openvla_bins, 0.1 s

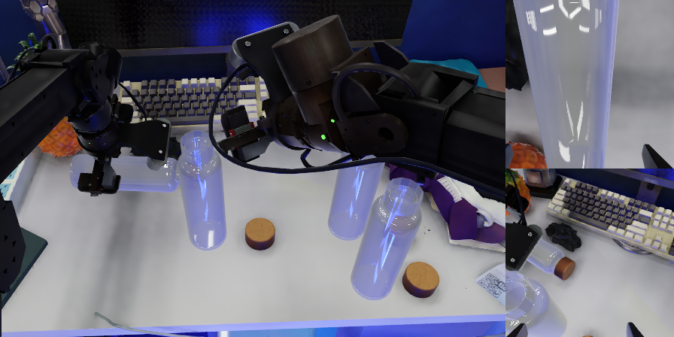R 10 -61 565, -41 -11 90, 86 -37 35, 62. L -234 -11 757, -7 42 90, -5 90 -42, 82. Camera 625, 0 -69 -72

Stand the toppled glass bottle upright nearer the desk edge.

128 128 128 128 128 128 185 127 130 134 129 128 128 239
